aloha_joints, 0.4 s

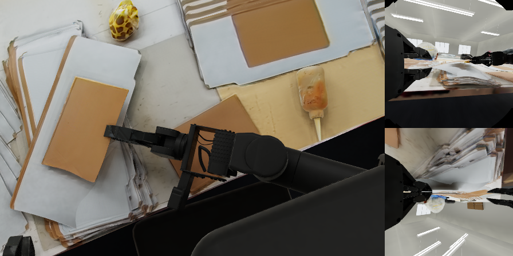R joints -8 -18 57 -88 79 -6 -2, 333 192 77, 47 86 -22, 10 19 98, 2. L joints 61 39 10 -87 -57 -19 55, 159 421 63, 97 -17 -15, -17 -8 -98, 28. Camera 158 56 857, 17 -5 -98, -26 -97 0
[1.067, 0.680, 0.168, -1.511, -0.996, -0.334, 0.957, 0.26, -0.137, -0.314, 0.987, -1.544, 1.372, -0.107, -0.041, 0.02]

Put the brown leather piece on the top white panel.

[1.067, 0.679, 0.168, -1.510, -0.997, -0.333, 0.957, 0.26, -0.202, -0.287, 1.022, -1.479, 1.341, -0.123, -0.053, 0.00]
